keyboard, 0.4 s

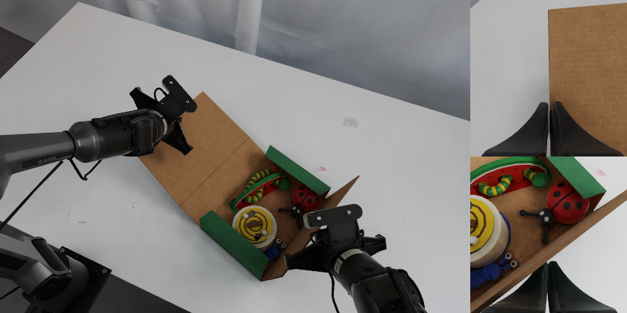R 153 605 178, -11 81 58, 98 -1 19, 0. L -140 610 447, 9 73 68, 65 47 -59, 3. Camera 732, 0 87 49, 100 0 0

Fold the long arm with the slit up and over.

R> a40 f6 w35 L> x3
